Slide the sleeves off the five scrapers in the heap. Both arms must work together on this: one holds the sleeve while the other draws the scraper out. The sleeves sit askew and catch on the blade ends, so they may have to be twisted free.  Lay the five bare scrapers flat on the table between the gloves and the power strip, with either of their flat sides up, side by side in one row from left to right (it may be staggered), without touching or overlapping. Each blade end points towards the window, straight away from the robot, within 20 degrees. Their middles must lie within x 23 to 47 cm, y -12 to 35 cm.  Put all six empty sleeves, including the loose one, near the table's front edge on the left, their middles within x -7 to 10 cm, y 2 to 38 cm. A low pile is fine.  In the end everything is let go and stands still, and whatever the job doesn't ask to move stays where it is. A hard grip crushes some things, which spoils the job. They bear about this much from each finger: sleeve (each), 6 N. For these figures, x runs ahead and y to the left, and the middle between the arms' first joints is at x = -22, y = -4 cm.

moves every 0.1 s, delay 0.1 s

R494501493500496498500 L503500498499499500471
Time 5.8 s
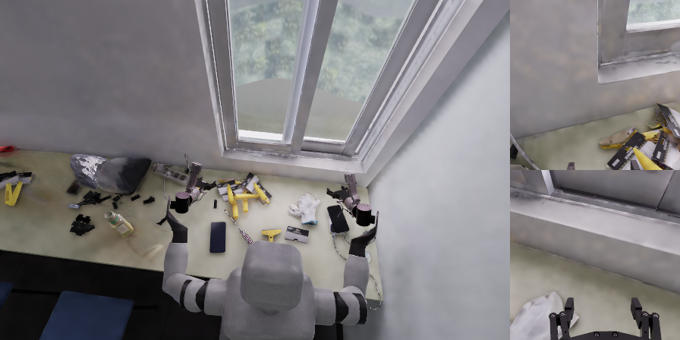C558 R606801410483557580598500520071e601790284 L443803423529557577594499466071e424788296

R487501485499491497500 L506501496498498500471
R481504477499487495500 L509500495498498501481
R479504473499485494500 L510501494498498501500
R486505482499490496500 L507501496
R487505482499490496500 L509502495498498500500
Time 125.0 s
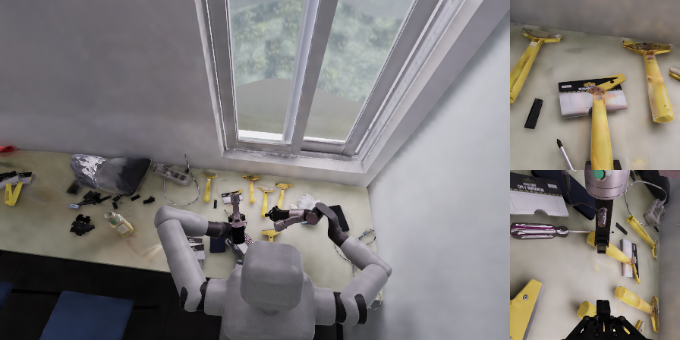C558 R516815380419553524479435573000e618768303 L479833388490574566599500515028e424735339

L501500501500500500473
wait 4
R494501505496502501500 L504500497500498500490
R488502511492503501500 L506500494500496500490
R480503518488504501500 L511500491500495499490
R475503522486506502500 L513500490500494499490
R472503524485506502500 L516500487499493500490
R472504524484506502500 L517500486499491500490
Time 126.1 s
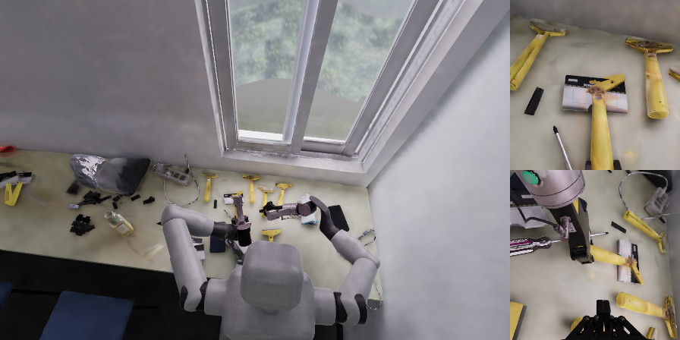C558 R508818387419555519486450586000e609770310 L483833384484574565597500524028e430737342

R482500517491504501500 L513500491500495499490
R483502517491504501500 L512500492500495499490e523496509
R480505520487505502500 L512500489500493500490e528494510
R481502516490503502500 L511499492500496501490
R485505513494502501500 L508500494500497501490
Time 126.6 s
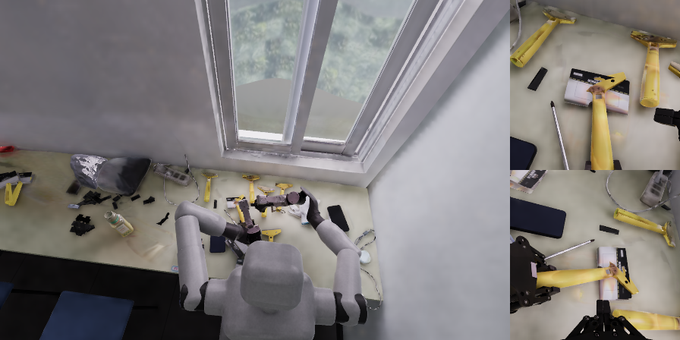C558 R497820396418556512494470595000e593770320 L490833378477575562594500535028e441738346

R488509512495503500500 L506499495500496500490
R488509509496502500500 L507499495500497500490
R492506506497501500500 L503499498
R494506504
R495507503
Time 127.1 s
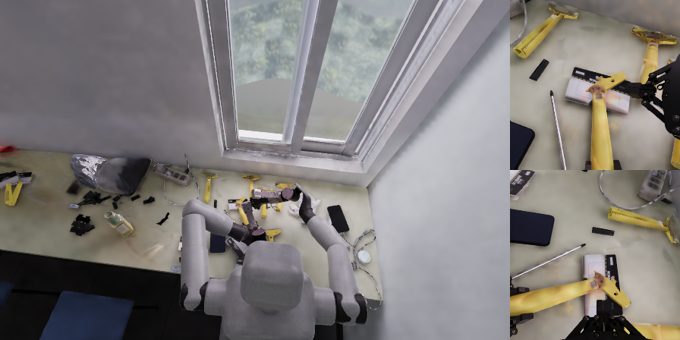C558 R492824400418556511497478597000e583769325 L493833376474575560592500540028e447737347

R496507502 L498499501
R497507503 L498499501
R497507503
R496507503
R496506503500501500500
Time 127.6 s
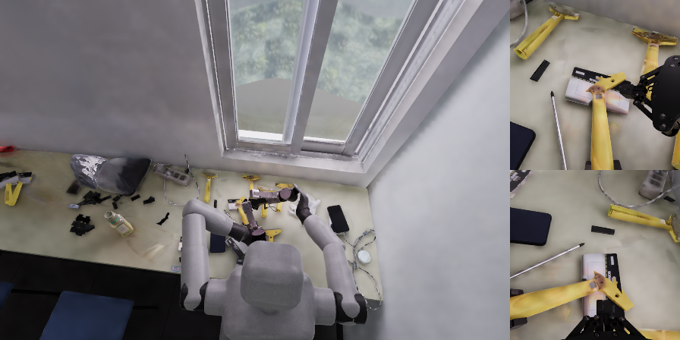C558 R490827401418556510497478598000e579769326 L493833376474575560592500540028e448737347

R498503502
hold
hold
hold
R500503500
R498506498
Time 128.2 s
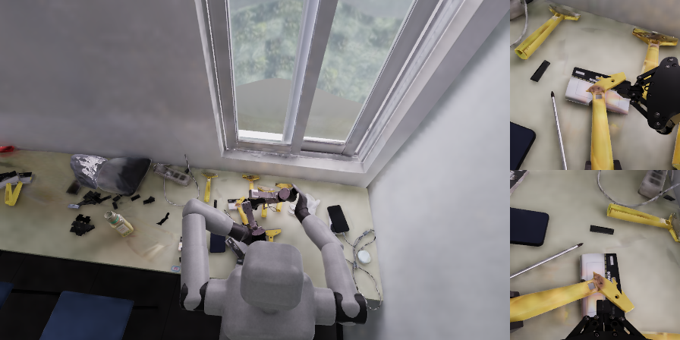C558 R489828402418556511498478598000e577769326 L493833376473575561592500540028e448737347

R498506498
R498506498
R498506498
R498506498
R499505499
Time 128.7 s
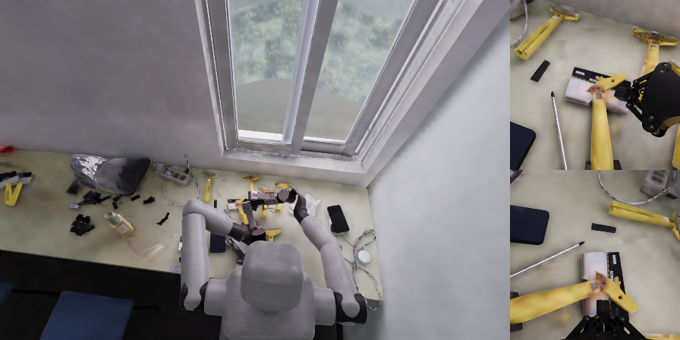C558 R488830401418556511498478598000e575769326 L493833376473575560592500540028e448737347

R500505500
R500504499
R500504499
R500505499
R500506499
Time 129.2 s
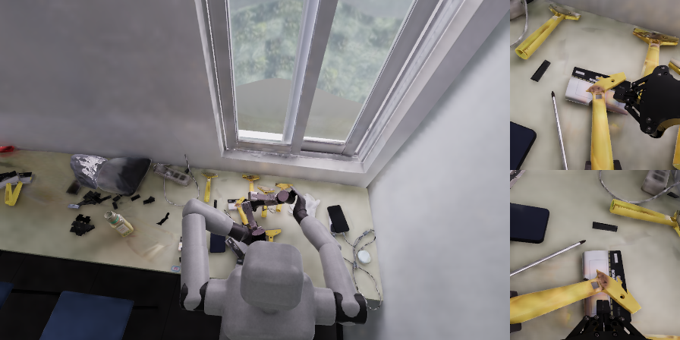C558 R487832401418556511498478597000e574769326 L492833376473575560592501540028e448737347

R500500500
R500500500500500500500
hold
hold
hold
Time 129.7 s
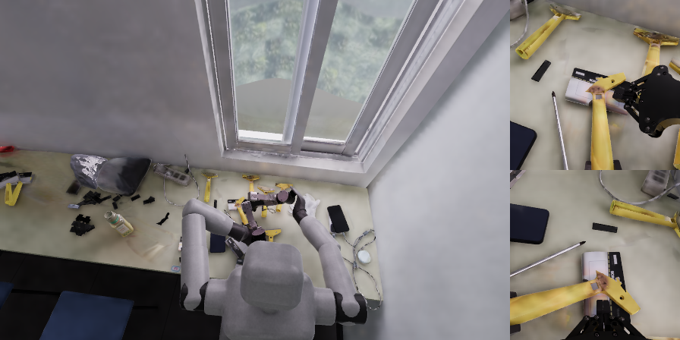C558 R487832401417555511498477597000e574769326 L492833376473575560592501540028e447737347

hold
L497500506500502500490
R501502500 L493500512500506500490
L489500516500507500490
L487500516500507500490
R500502499 L487499516501507500490
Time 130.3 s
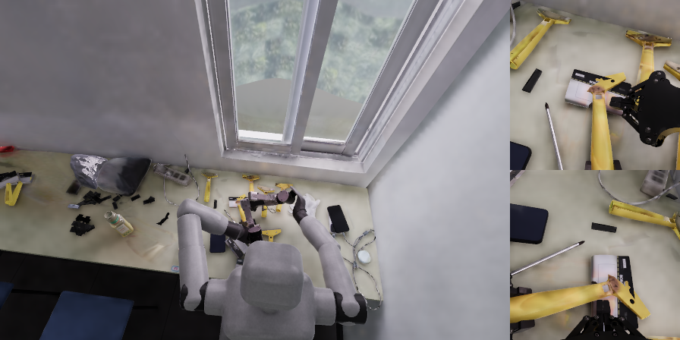C558 R487832401417555511498477597000e574769326 L491833381479575562595500532028e442736346

L486500515500507500490
L486501515500507501490e475502491
L486500516500507501490e474504490
L487502513499506500490
L487501515500506500490
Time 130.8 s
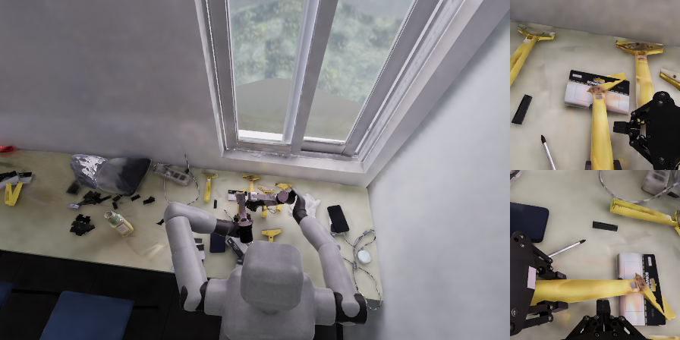C558 R487832401417555511498478597000e574769326 L485833389488575565598500518028e431735343

L490500510500504500514
L493500503500501500511e492502496
L498501500500500500508e496504498
L499502498
L499502498
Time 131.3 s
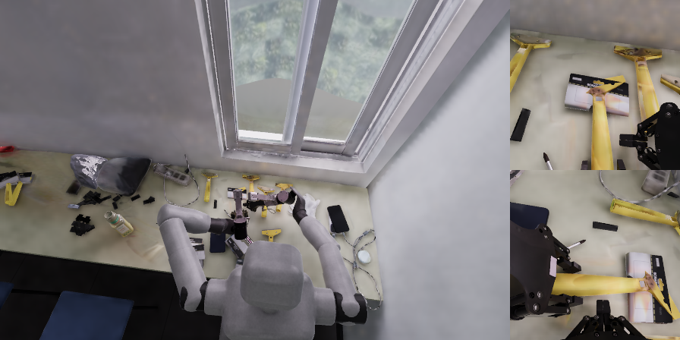C558 R487832401417555511498478597000e574769326 L483833392492575566599499513037e426734341

L499502499
L497493496498500499500
L496483494496500498500
L494477508494500496500
L493476520492500494500e475493484
L491483532494499494500e480503486
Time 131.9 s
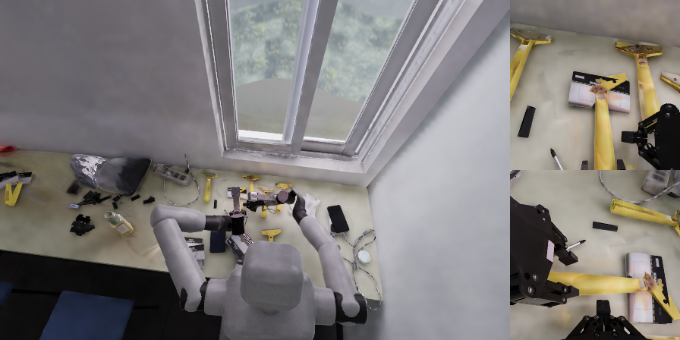C558 R487832401417555511498478597000e574769326 L481828392495581559599498512037e421730338

Re503496503 L492494537495499494500
Re503495503 L494500529496499496500
R503501502 L495502527497499497500e500514499
R502500501 L498506526496500497500e503519500
L498506517497499497500
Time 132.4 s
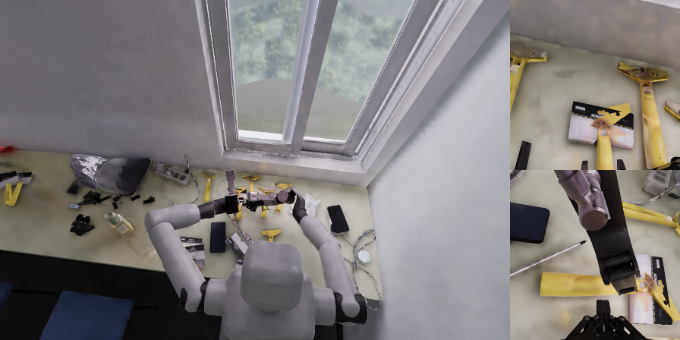C558 R487832401418555511498477597000e574768326 L479825407501586551599491512037e417733336

L500509512
L503512510
L502513509e506520500
L501508505e501520497
L501508502
